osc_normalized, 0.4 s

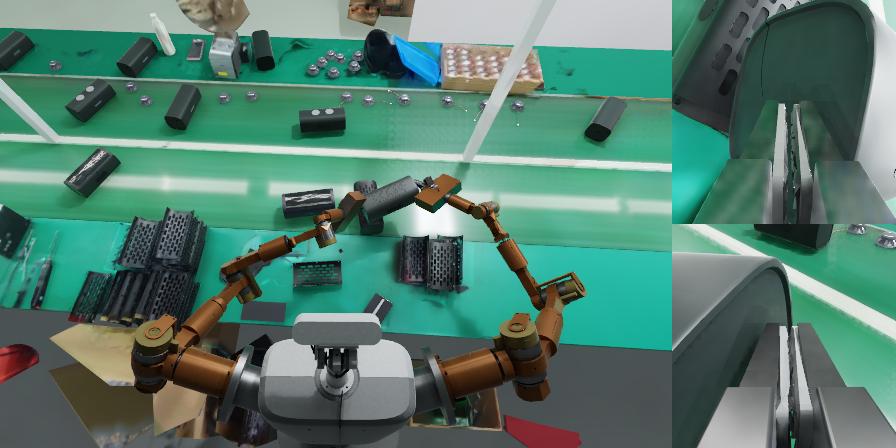R 699 -302 214, 69 60 -41, 66 -75 1, 0. L 590 -79 197, 52 -47 -71, 49 -52 70, 1. Camera -94 -7 1410, 46 1 -89, 0 -100 -1

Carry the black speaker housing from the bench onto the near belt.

[0.031, -0.125, -0.004, -0.003, -0.011, 0.013, 0.95, 0.024, -0.129, -0.006, -0.009, 0.023, -0.016, 0.95]
